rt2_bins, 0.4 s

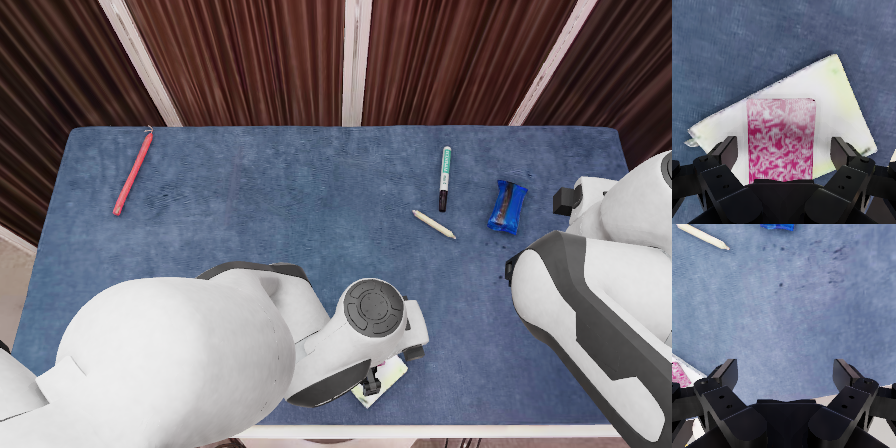R 383 -309 202, 0 0 -100, -18 -98 0, 85. L 314 -44 23, 0 0 -100, -97 -25 0, 82. Camera 181 -1 884, 40 0 -91, 1 -100 1

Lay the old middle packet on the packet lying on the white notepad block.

0 128 128 128 128 128 128 0 128 129 137 128 127 128 0
